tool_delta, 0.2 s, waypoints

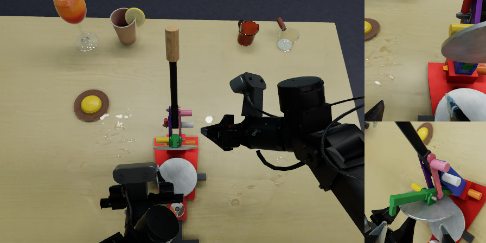R 59 531 227, -78 56 29, 63 70 33, 45. L -85 655 178, -4 46 89, 100 -3 6, 58. Camera 746, 0 91 42, 100 0 0

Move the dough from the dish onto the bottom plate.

R512489499513501493501 L493518502501502500498
